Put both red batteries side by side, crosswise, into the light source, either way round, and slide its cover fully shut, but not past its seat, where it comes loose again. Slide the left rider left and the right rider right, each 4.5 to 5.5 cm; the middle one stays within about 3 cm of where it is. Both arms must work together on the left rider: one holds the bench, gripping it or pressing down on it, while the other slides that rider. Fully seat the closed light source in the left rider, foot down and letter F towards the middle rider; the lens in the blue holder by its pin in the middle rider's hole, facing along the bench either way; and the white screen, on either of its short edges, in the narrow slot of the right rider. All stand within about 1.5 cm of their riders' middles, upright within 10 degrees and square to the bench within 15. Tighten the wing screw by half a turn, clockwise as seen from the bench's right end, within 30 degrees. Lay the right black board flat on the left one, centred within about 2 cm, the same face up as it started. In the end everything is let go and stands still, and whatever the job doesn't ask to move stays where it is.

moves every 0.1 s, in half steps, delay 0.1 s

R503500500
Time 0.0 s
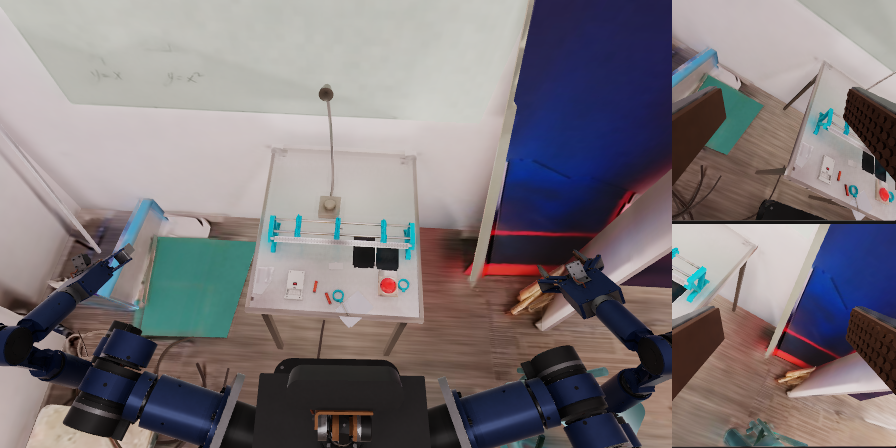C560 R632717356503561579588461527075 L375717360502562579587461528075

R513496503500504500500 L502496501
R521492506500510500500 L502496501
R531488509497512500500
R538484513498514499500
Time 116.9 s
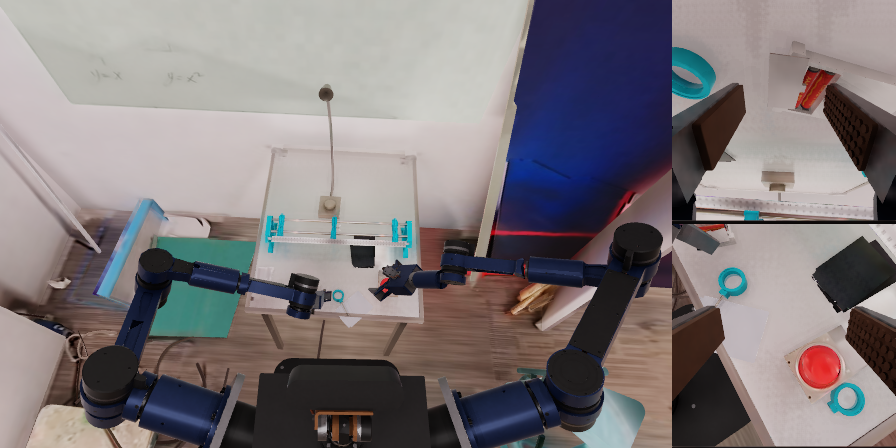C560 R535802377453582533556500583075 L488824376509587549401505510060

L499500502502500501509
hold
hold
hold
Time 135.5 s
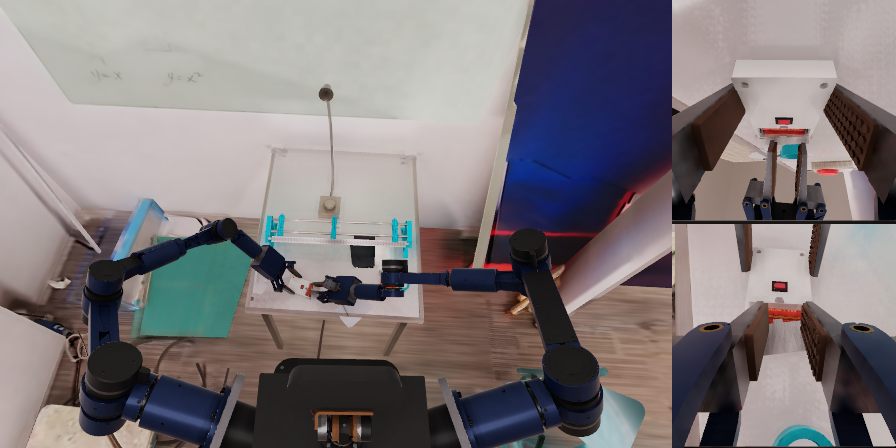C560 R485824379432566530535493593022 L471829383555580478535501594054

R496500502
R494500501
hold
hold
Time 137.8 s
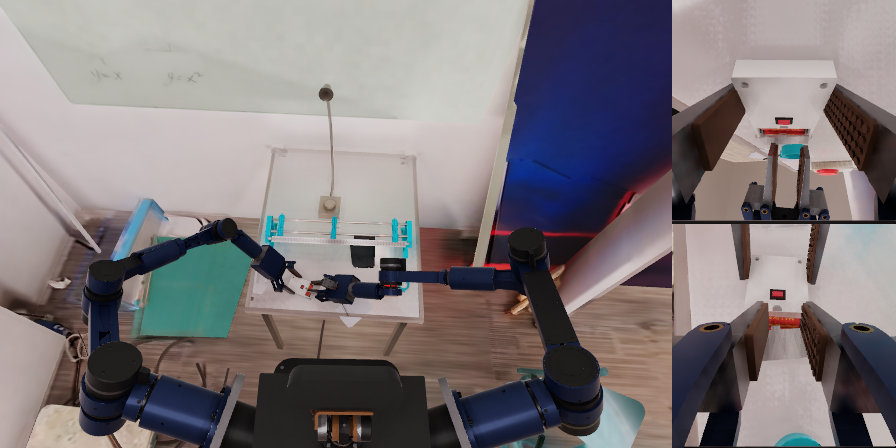C560 R483823380432567530535493593022 L471829383555580478535501594054

hold
R504502495
R508504486
R508504486
R503502493
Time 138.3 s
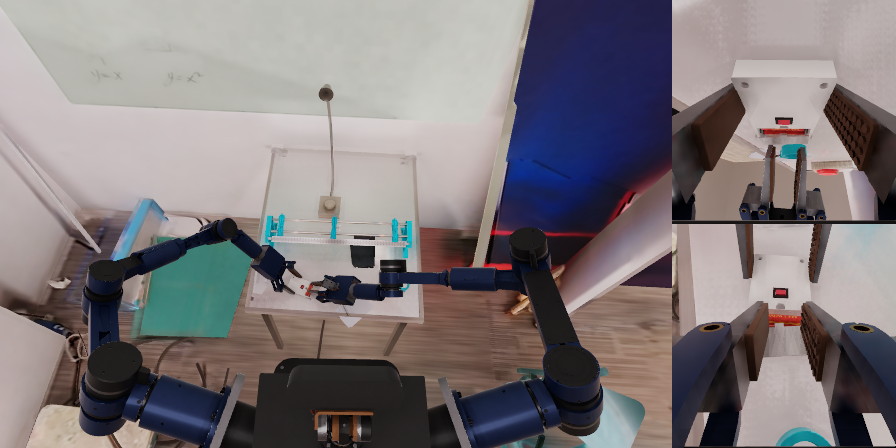C560 R484822378432566531535493593022 L471829383555580478535501594054

hold
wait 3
R500500500
R503502500
hold
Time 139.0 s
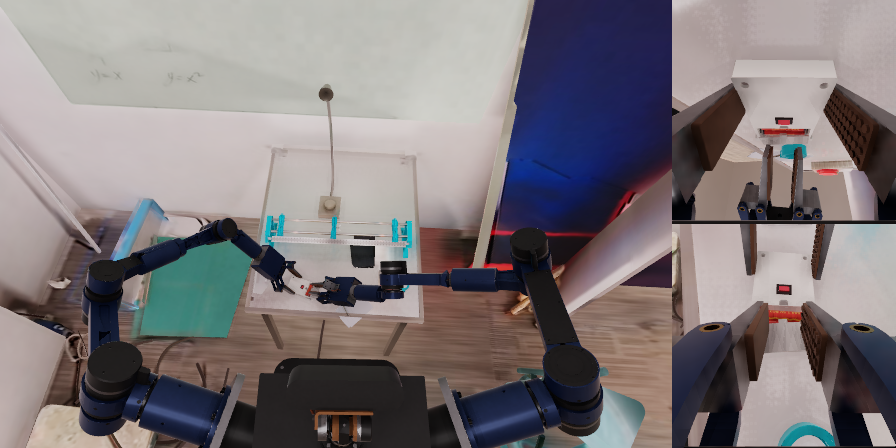C560 R485823378432567531535493593022 L471829383555580478535501594054

R502502501
R500504500
R500504500
R500504500
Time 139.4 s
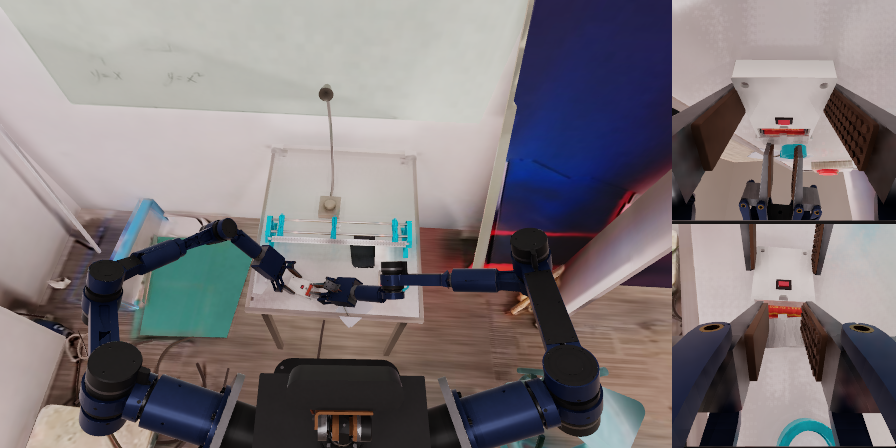C560 R485823377432567531535493593022 L471829383555580478535501594054

hold
R500502500
R500504500
R500504500
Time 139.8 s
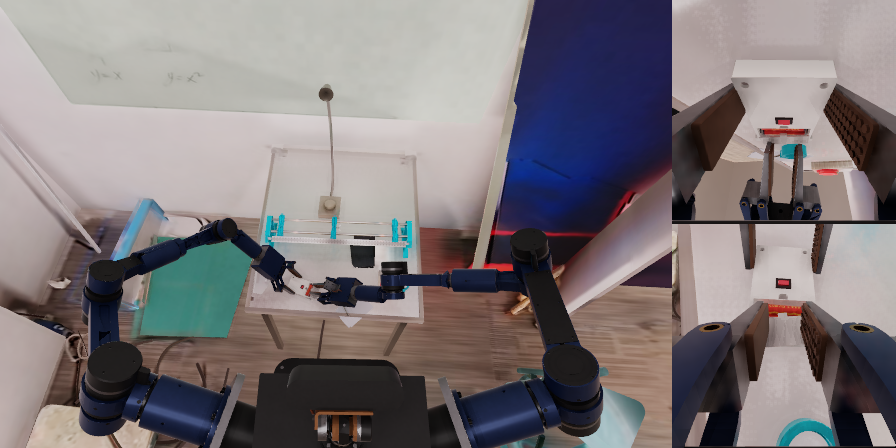C560 R485824378432566531535493593022 L471829383555580478535501593054

R500500500
hold
hold
R500498500
R499496502
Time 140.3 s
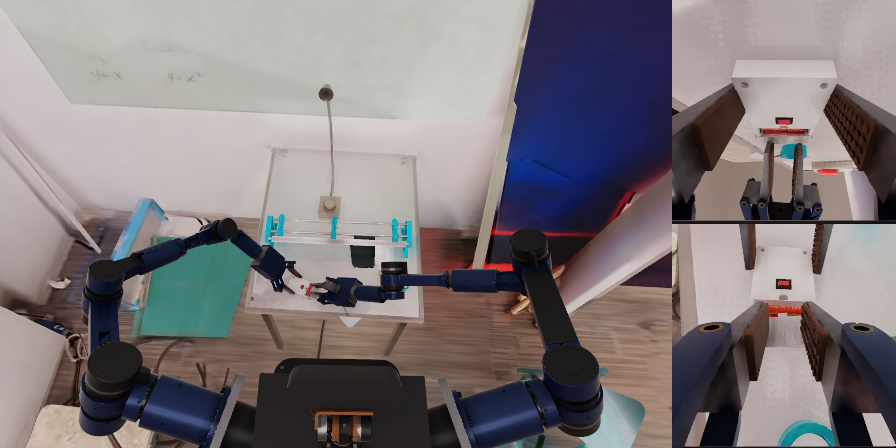C560 R485824378432566531536494593022 L471829383555580478536501593054

hold
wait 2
R499500502
hold
hold
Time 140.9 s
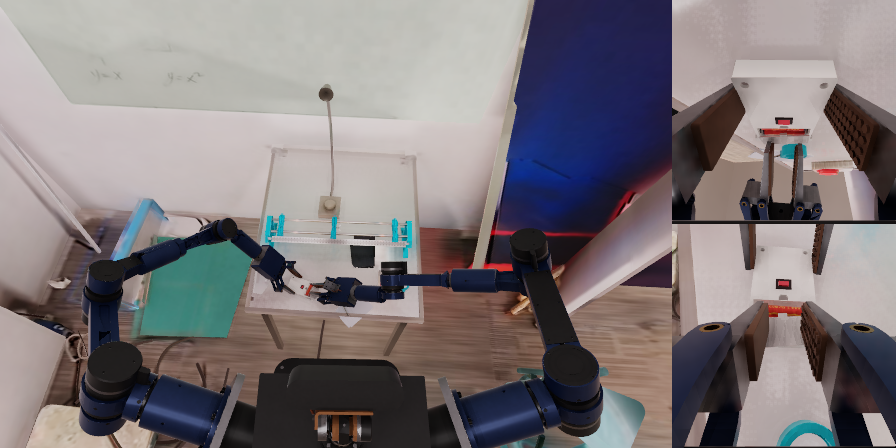C560 R485824378432567531535493593022 L471829383555580478536501593054

R499500502
R497500500
R497500500
R496500502
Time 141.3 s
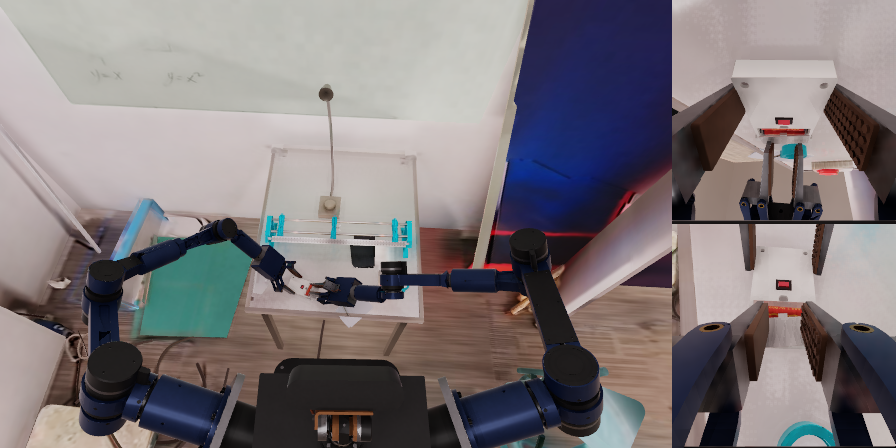C560 R485824378432567531535493593022 L471829383555580478536501593054

R494500501
R496500499
hold
hold
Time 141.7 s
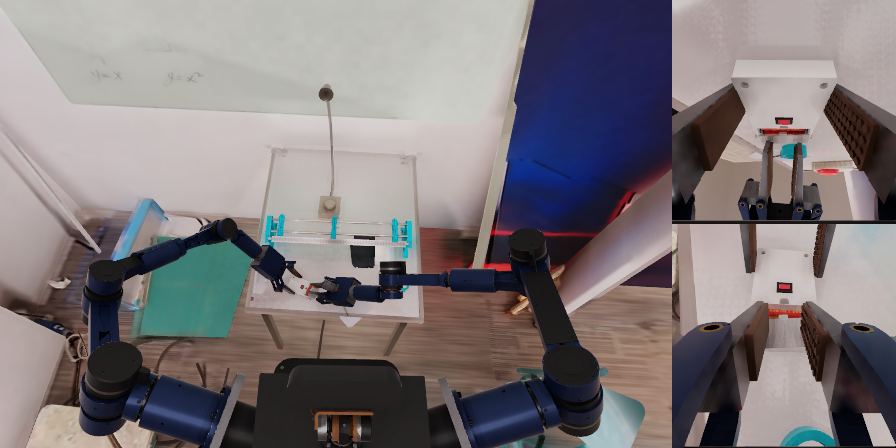C560 R484824378432567531535493593022 L471829383555580478536500593054

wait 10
R500492500
R500484500
R502490501
hold
hold
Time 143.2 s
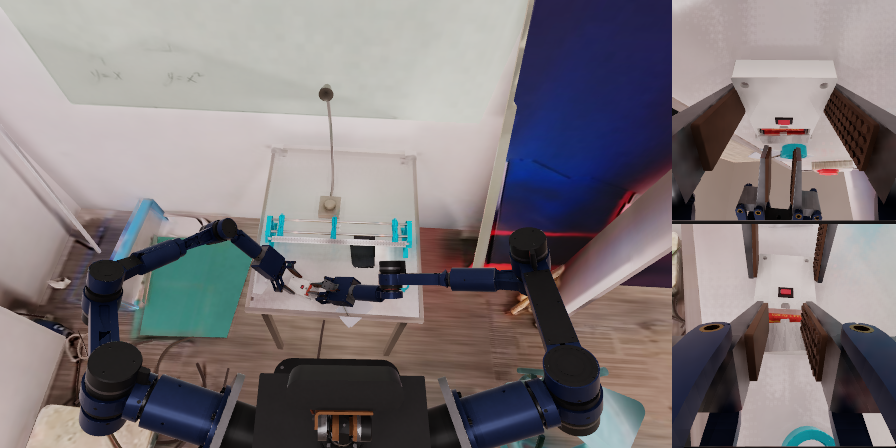C560 R484822378432567530535493593022 L471829383555580478536500593054

hold
R503502500
R511504496
R512506494
R506504499
hold
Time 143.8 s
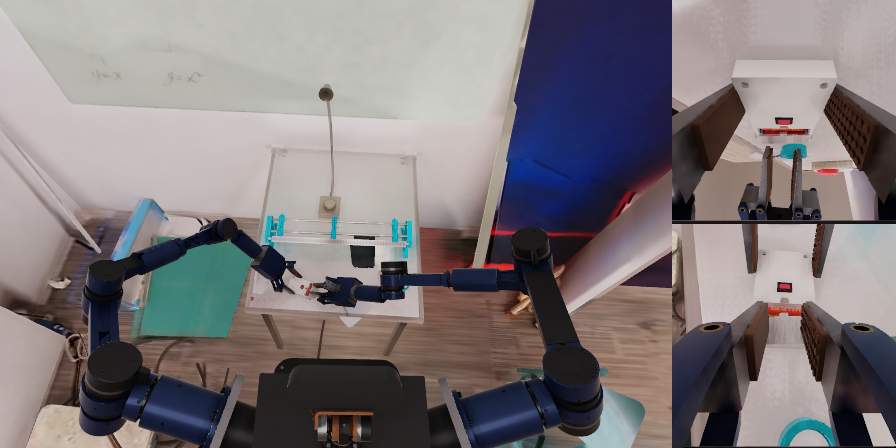C560 R485823377432567531535493593022 L471829383555580478536500593054

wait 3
R501500498
R503502500
hold
R501502498
R501502498
R501504498
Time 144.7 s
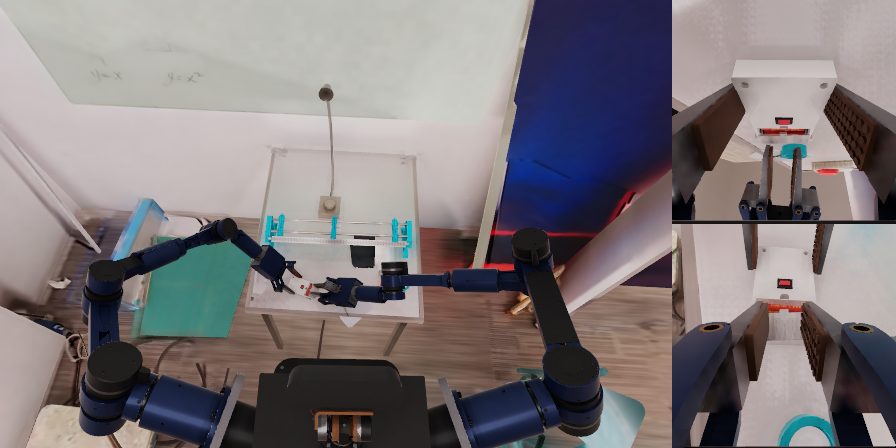C560 R486823377432567531535493593022 L471829383555580478536500593054

hold
R500504500
hold
R500502500
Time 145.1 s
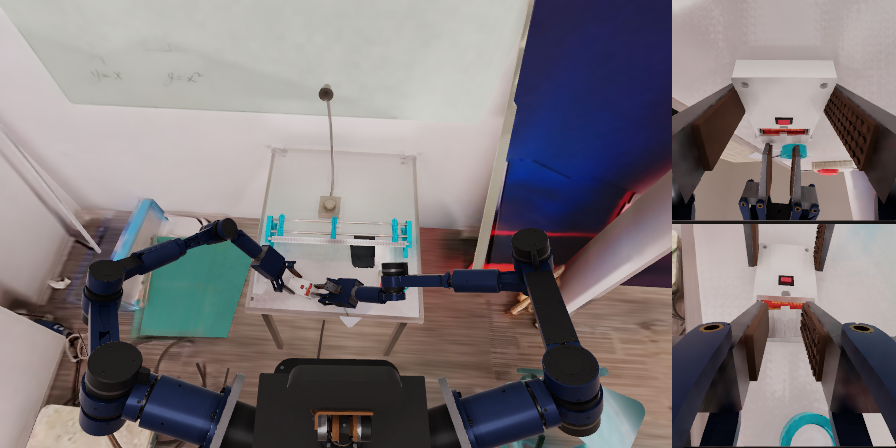C560 R486824377432567530535493593022 L471829383555580478536500593054

R500504500
hold
hold
hold
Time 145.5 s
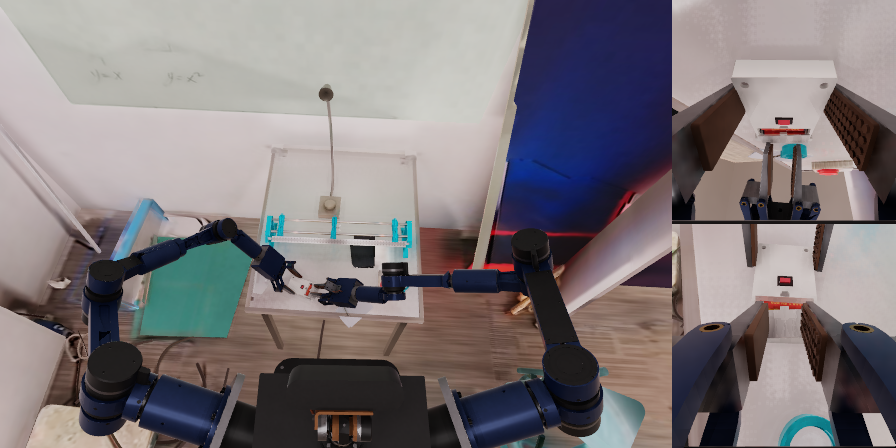C560 R486824377432566531535494593022 L471829383555580478536500593054

R500498500
R500496500
hold
R499498502
R496500502
R493500502
R493500502
R493500502
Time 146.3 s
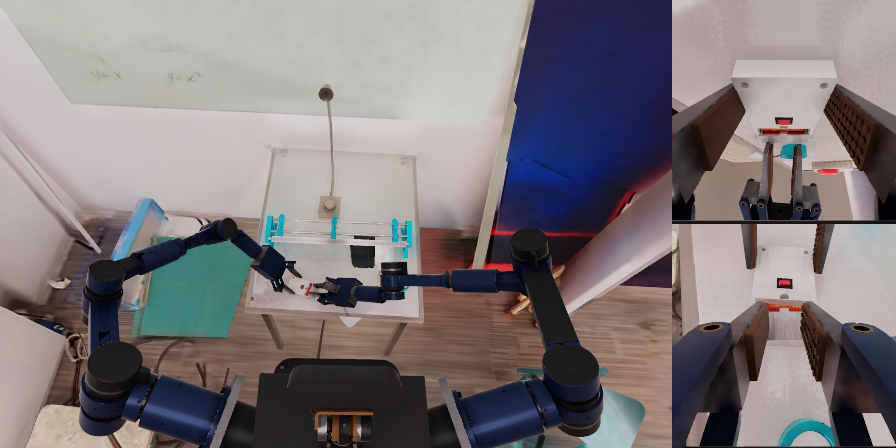C560 R485824377432566531535493593022 L471829383555580478536500593054

R493498502
hold
R497500500
R496500502
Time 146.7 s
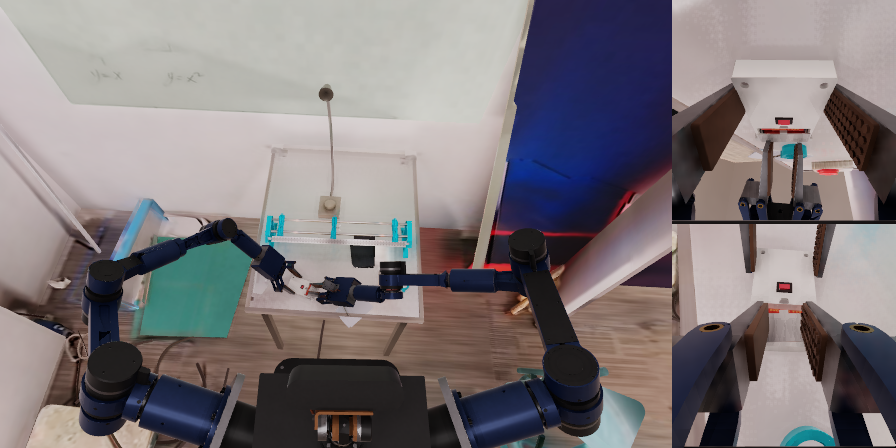C560 R484824378432566531535493593022 L471829383555580478536500593054

R494500501
R494500501
R496500502
R497500500
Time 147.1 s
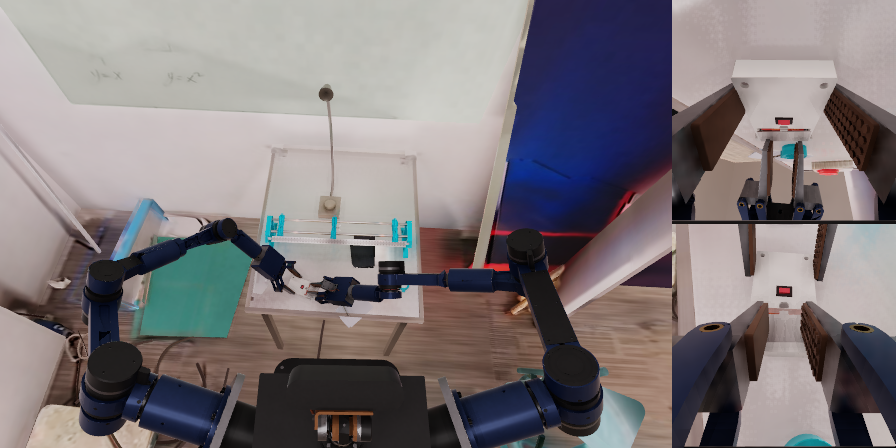C560 R483824378432566531535493593022 L471829383555580478536500593054

R497500500
R496498502
R494498501
R496500502
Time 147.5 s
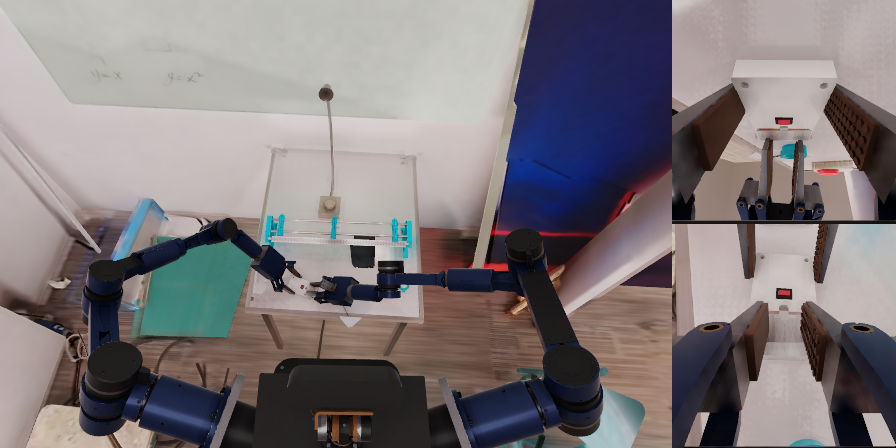C560 R482824378432566531535493593022 L471829383555580478536500593054

R496500502
R494500501
hold
hold
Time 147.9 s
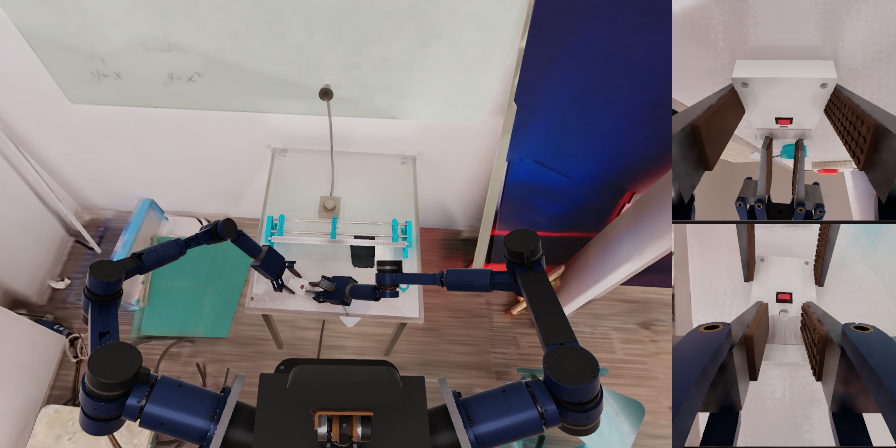C560 R481824379432566531535493593022 L471829383555580478536500593054

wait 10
R500492500
R500484500
R500490500
R499496502
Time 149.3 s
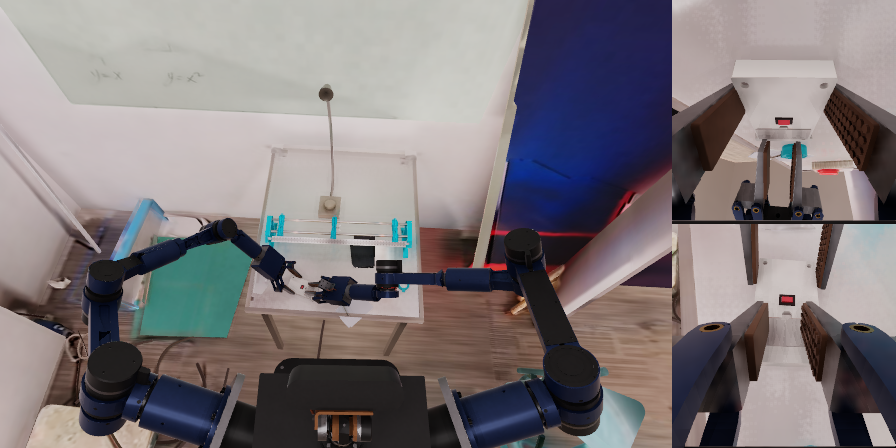C560 R481823378432567530535493593022 L471829383555580478536500593054

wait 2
R503502500
R507504498
R505504497
hold
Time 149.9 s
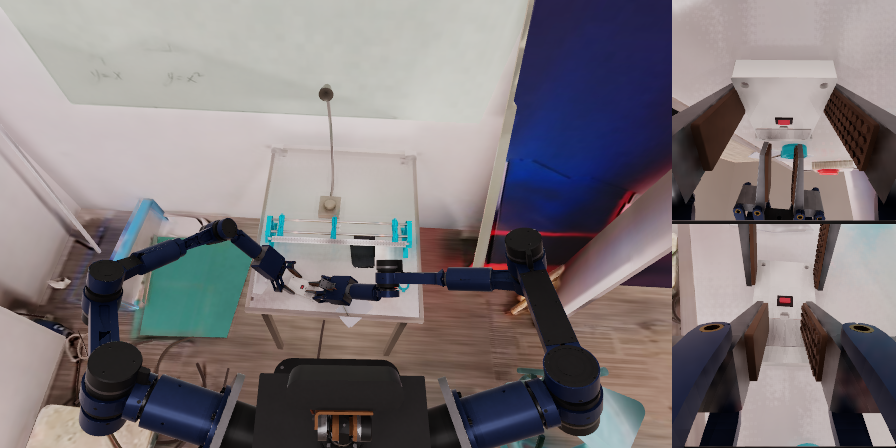C560 R482822378432567531535493593022 L471829383555580478536500593054

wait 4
R502500501
R503502502
R503502500
R503502500
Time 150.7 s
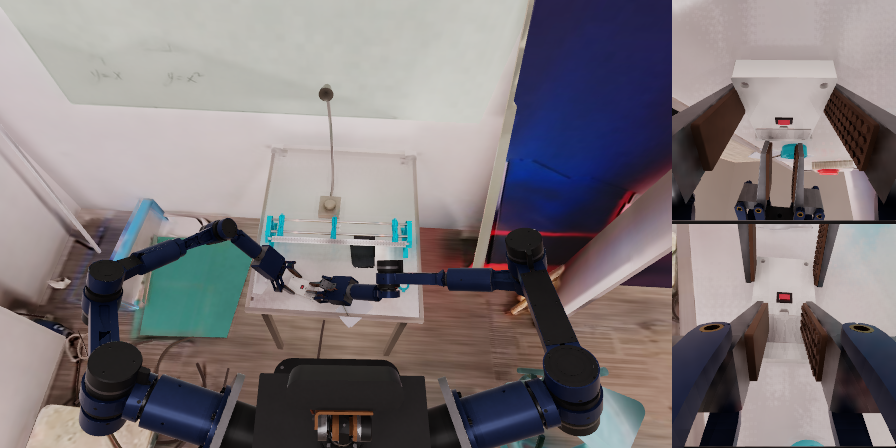C560 R482823378432567531535493593022 L471829383555580478536500593054

R502504501
R502504501
R500502500
R500504500
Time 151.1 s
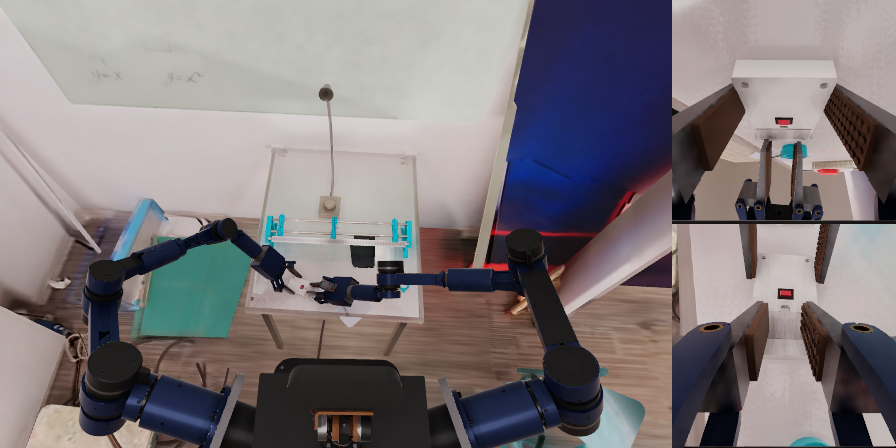C560 R482823378432567530535493593022 L471829383555580478536500593054

hold
R500502500
R500504500
hold
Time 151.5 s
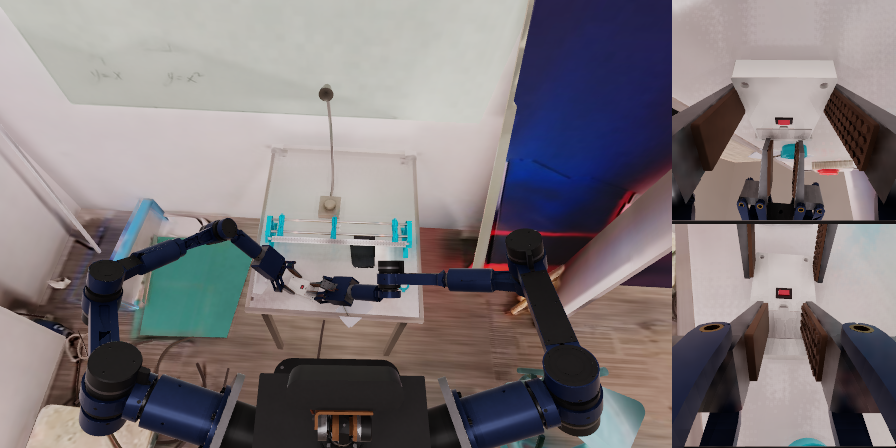C560 R483824378432566531535494593022 L471829383555580478536500593054

R500500500
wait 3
R497500500
R494502501
R496502502
R496500502
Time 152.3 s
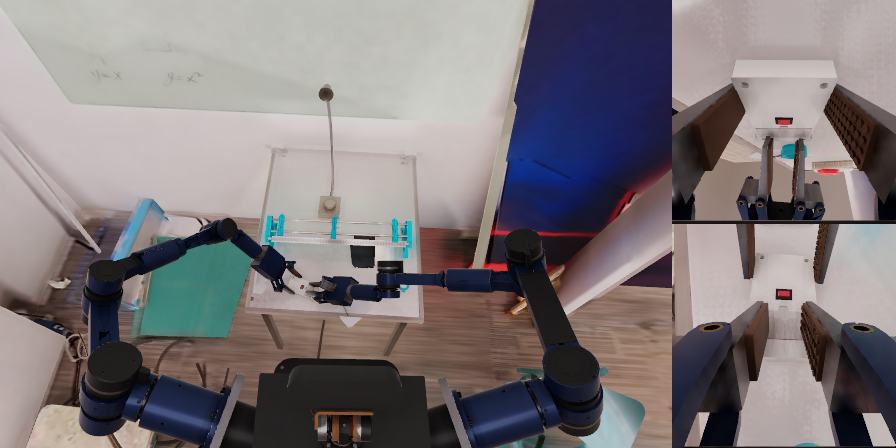C560 R482824379432566531535493593022 L471829383555580478536500593054

R496500502
R496500502
hold
hold
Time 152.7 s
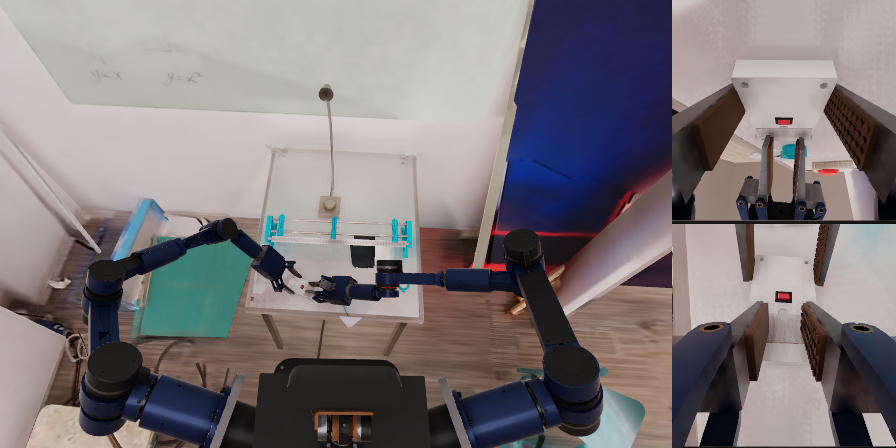C560 R481824379432566531535493593022 L470829383555580478536500593054

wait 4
R500498500
R501496498
hold
hold
hold
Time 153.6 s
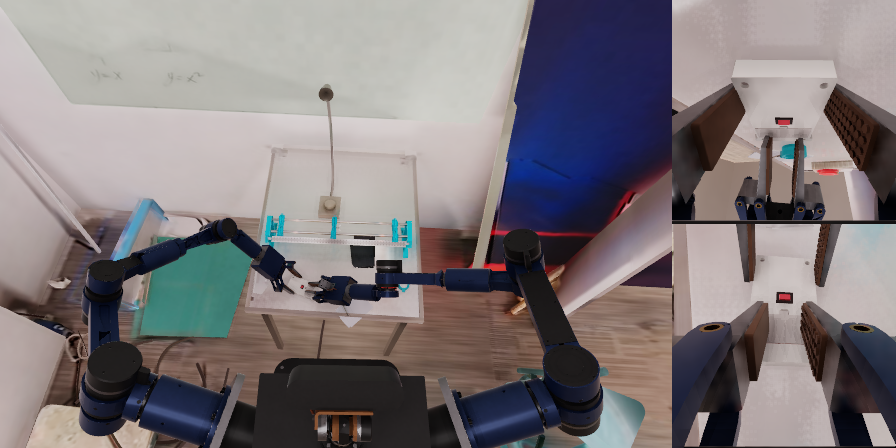C560 R481824379432566531535493593022 L470829383555580478536500593054

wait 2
R500496500
R500490500
R500468500
R500448500
R500466503
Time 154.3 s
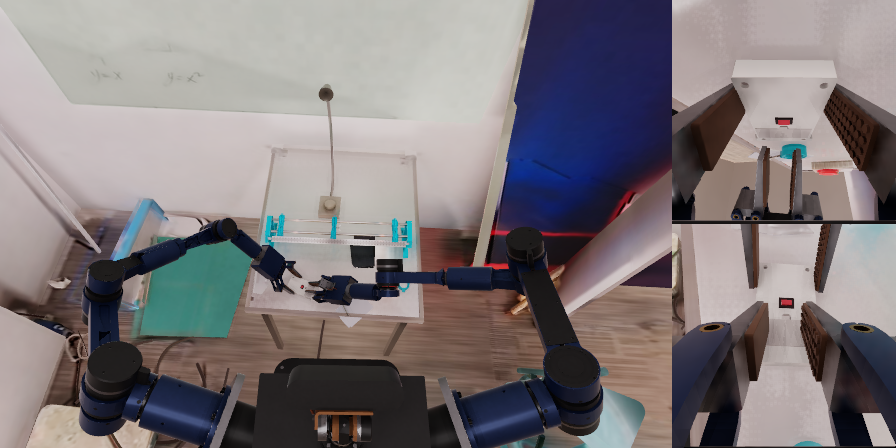C560 R481820378432567530535493593022 L470829383555580478536500593054

R502492504
hold
hold
hold
R500496500500500500540
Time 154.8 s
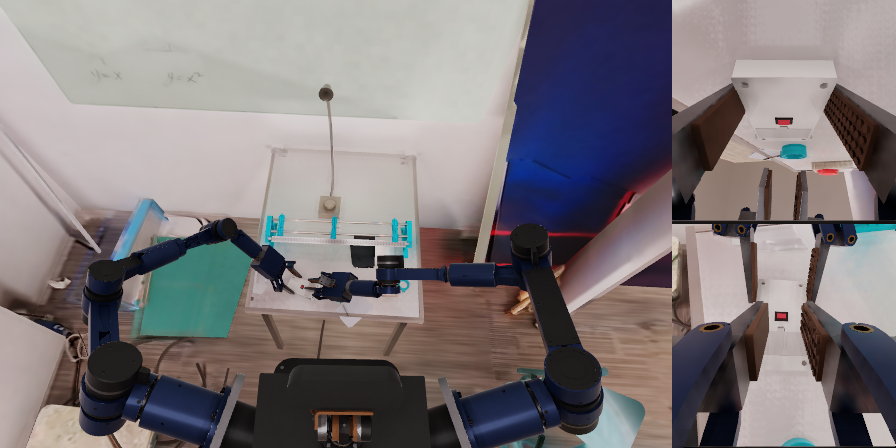C560 R481816379432566531535493593022 L470829383555580478536500593054

R500492500500500500540
R500494500500500500540
R500498500500500500524
R500500500500500500512
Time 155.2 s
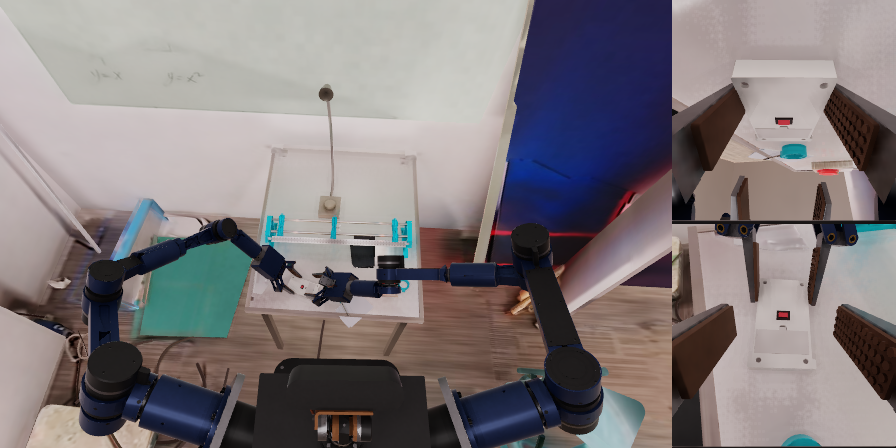C560 R482816379432567530535493593067 L470829383555580478536500593054

hold
hold
hold
R512498504498502499500
R547490515497506495500
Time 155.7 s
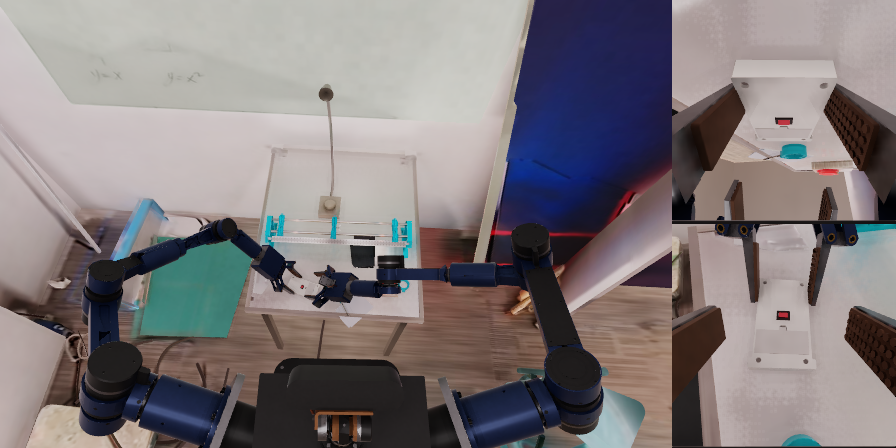C560 R482816379432567530536494593074 L471829383555580478536500593054

R591480524495512491500
R625470526493516489500
R642462518492518488500
R650456505488520486500
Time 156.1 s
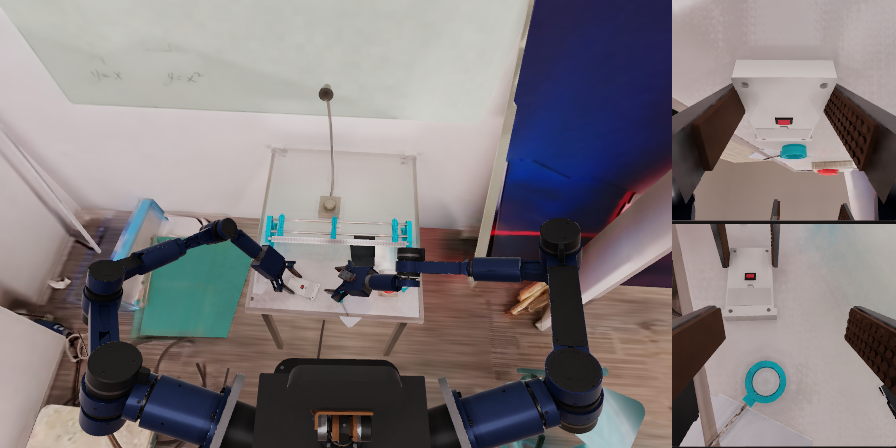C560 R503811382440573533544496590074 L471829383555580478536500593054

R640456491487518487500
R625460485490516490500
R593468480493512492500
R558480488495508493500
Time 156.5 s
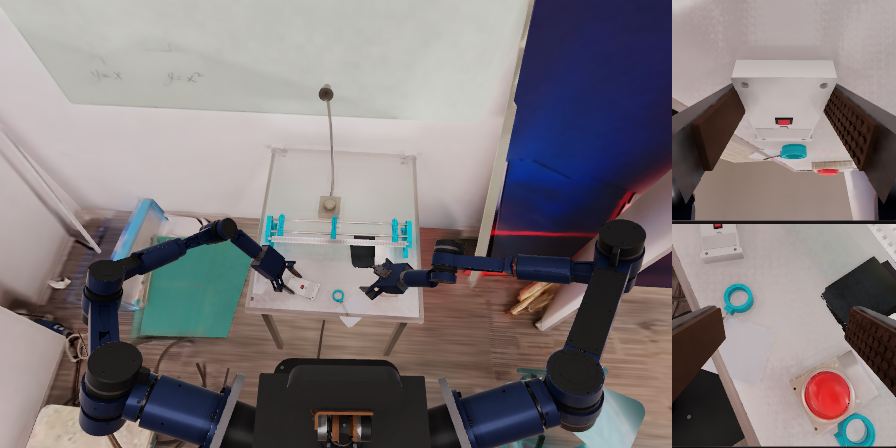C560 R530803378451581533554499584074 L471829383555580478536500593054

R522492495
R504498501
hold
hold
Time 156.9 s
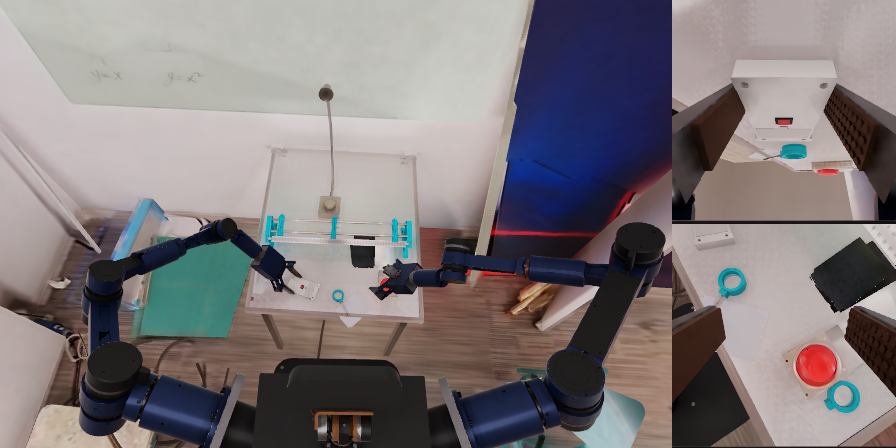C560 R536801377453582532556499583074 L471829383555580478536500593054

hold
L498462499
L500420500
L500404503
L498408506
L500408503
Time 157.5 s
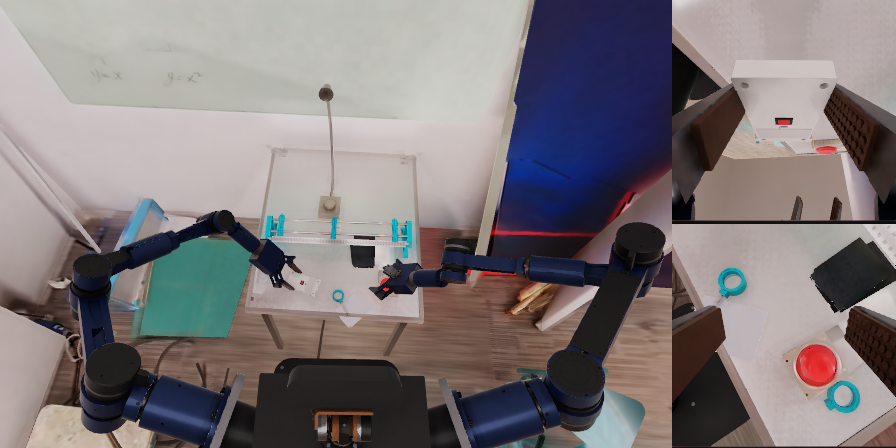C560 R535801377453582532556499583074 L471814382556580478535501594054

L499408504
L499406504
L499404504
L500406503
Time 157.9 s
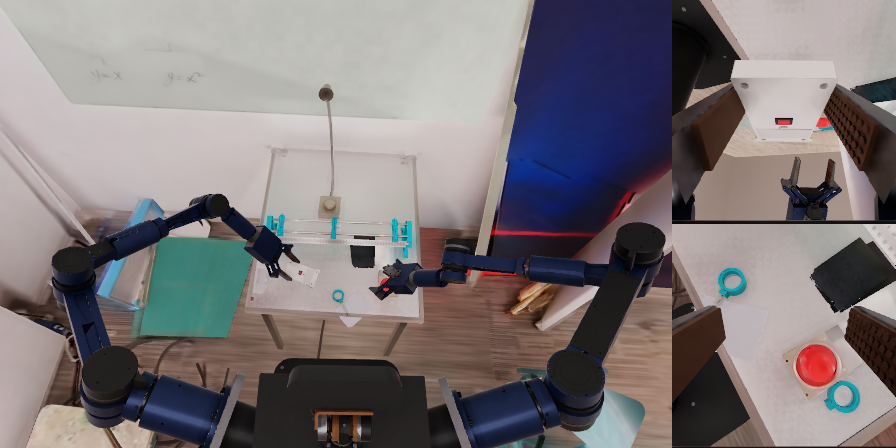C560 R535801377453582532556499583074 L471794382555580478536501593054

L500408503
L500448503479470507490
L499486504459438516490
L499500502454432519490
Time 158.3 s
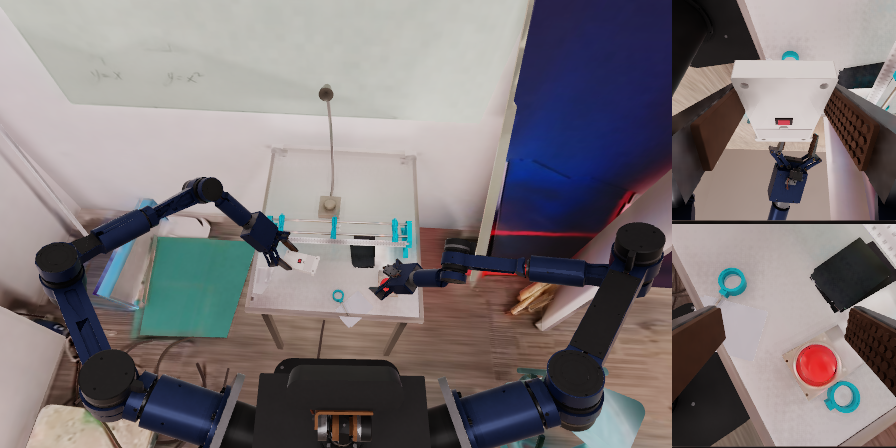C560 R535801377453582532556499583074 L472779383556580478518513597054

L500500500453434517490
L500500500453434517490
L500500500452434518490
L500500500455434518490
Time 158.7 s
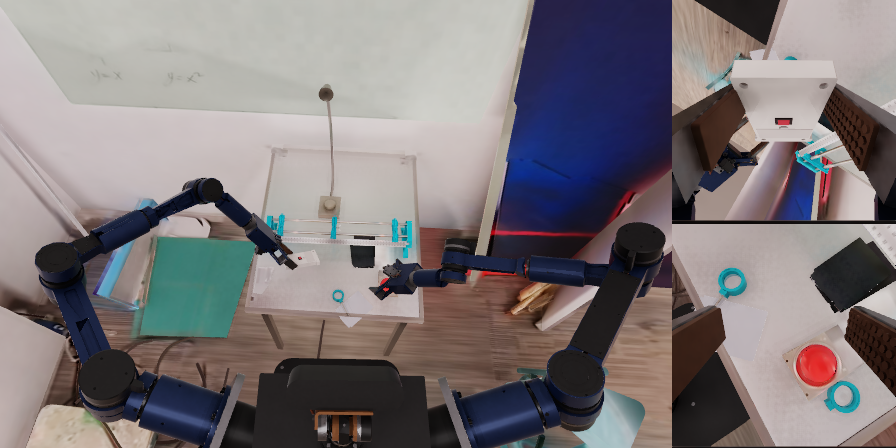C560 R535801377453582532556499583074 L472779383556580479465547581054

L500500500454434519490
L500500500452434518490
L502500501453434517490
L500500500475464508490
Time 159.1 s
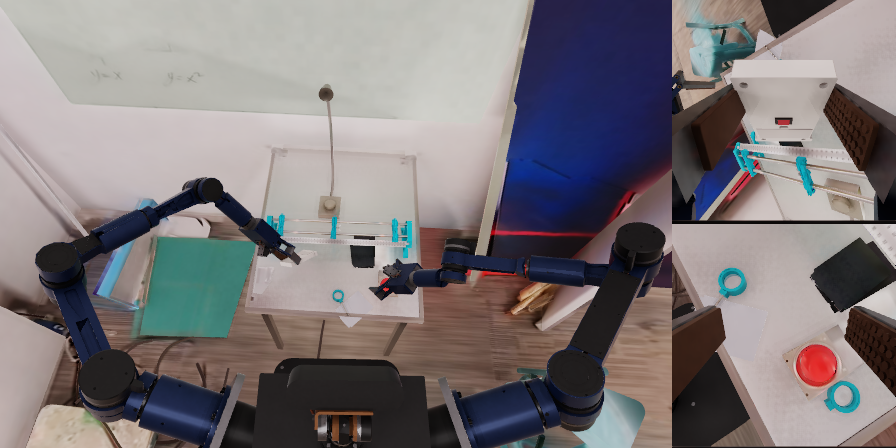C560 R535801377453582532556499583074 L472779383556580479426560530054

L500498500496494502490
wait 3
L499502504500498500490
L498502516492490501490
L495502532483478502490
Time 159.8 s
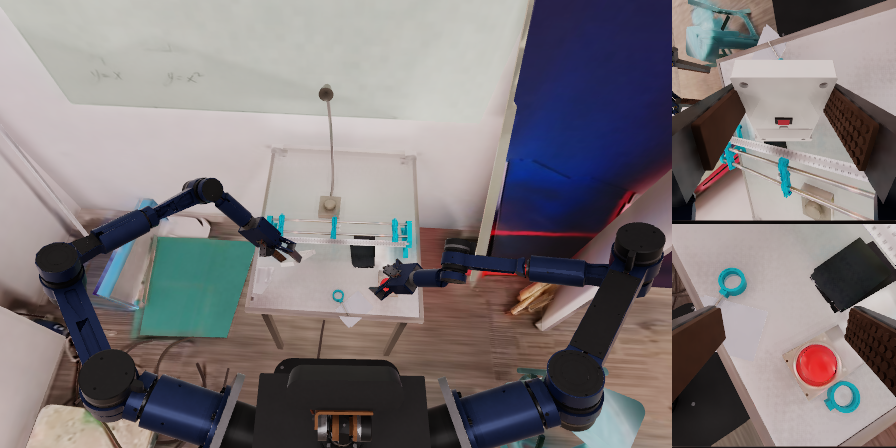C560 R535801377453582532556499583074 L472779384556580479422560517054

L491504549476466504490
L491506559469458503490
L490506567463452504490
L485506573459446503490
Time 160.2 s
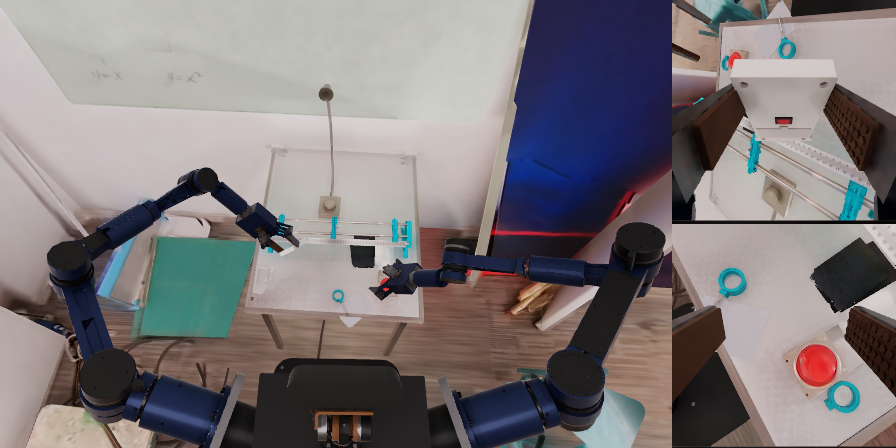C560 R535801377453582532556499583074 L470779395560577479420558482054

L484504577458444502490
L482504577456444501490
L481502575454444499490
L478500572456444501490
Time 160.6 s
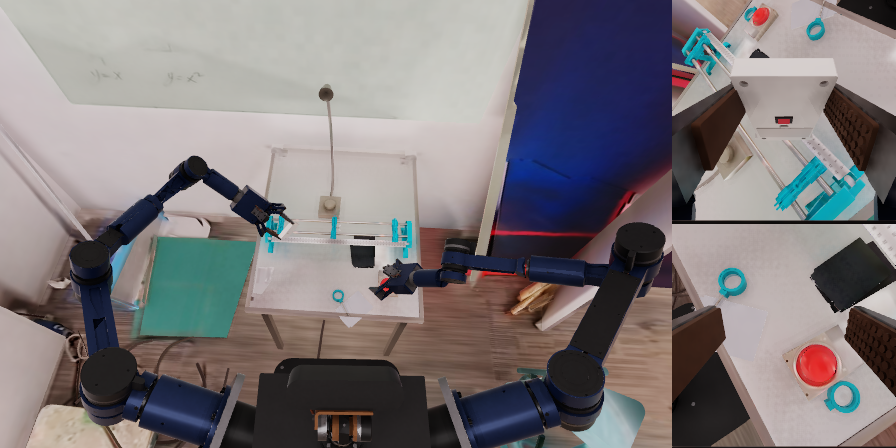C560 R535801377453582532556499583074 L465780412568571482439542433054

L478498567458448498490
L477498561460452496490
L476498552465456495490
L479496545471464495490
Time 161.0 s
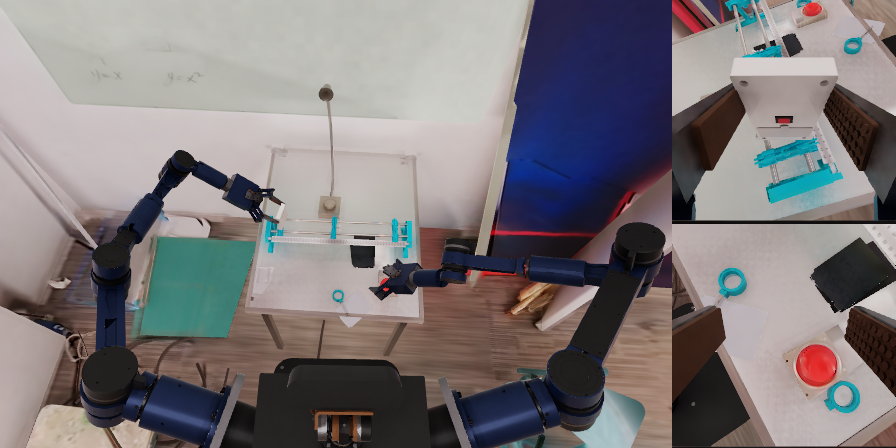C560 R535801377453582532556499583074 L460779426576564489473516405054

L480496535475472496490
L486498527484478498490
L494498511490488497490
L495498503496496499490
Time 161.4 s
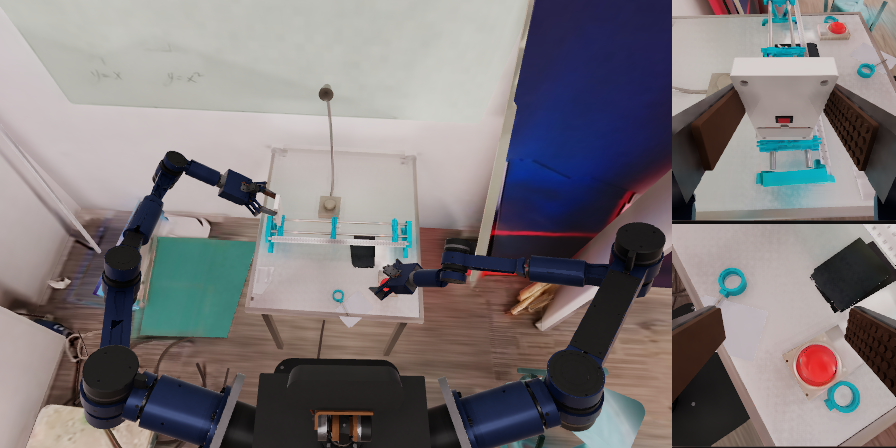C560 R535801377453582532556499583074 L457778432579560494492501400054

hold
hold
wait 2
L504510495
L508528486
